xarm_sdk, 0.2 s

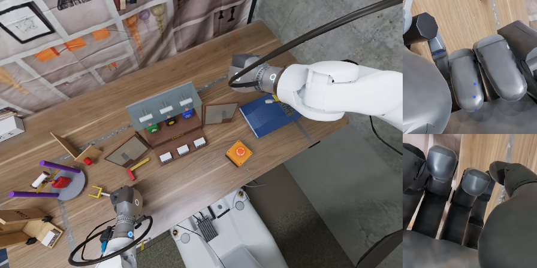R 593 -277 305, 41 -65 -64, -84 -54 0, 0, tips -37 -156 231, -40 -161 231, -11 -127 172, 11 -127 167, 23 -134 139. L 495 279 59, 57 68 -47, 74 -67 -7, 20, tips -69 150 219, -70 180 220, -32 148 128, -13 151 125, 2 166 111. Camera 351 12 776, 29 -16 -94, -47 -88 0
right.set_servo_cartesian([593.1, -277.1, 305.1, 179.9, -50.1, -57.1])
right.set_gripper_position(0)
right.move_thumb(-37.2, -155.7, 230.5)
right.move_index(-39.8, -161.2, 230.8)
right.move_middle(-10.8, -127.3, 172.5)
right.move_ring(10.7, -126.8, 166.8)
right.move_little(22.9, -134.0, 139.4)
left.set_servo_cartesian([495.0, 279.1, 59.1, -172.0, -61.9, 41.0])
left.set_gripper_position(181)
left.move_thumb(-68.6, 149.5, 218.6)
left.move_index(-69.8, 180.2, 220.1)
left.move_middle(-32.2, 148.3, 127.6)
left.move_ring(-12.9, 150.6, 125.2)
left.move_little(1.7, 166.0, 111.4)

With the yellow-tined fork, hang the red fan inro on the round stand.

right.set_servo_cartesian([593.1, -277.2, 305.1, 180.0, -50.1, -57.2])
right.move_thumb(-37.4, -155.3, 230.9)
right.move_index(-39.7, -161.0, 230.7)
left.set_servo_cartesian([494.2, 277.5, 50.7, -172.0, -61.7, 40.9])
left.set_gripper_position(0)
left.move_thumb(-68.6, 149.4, 218.6)
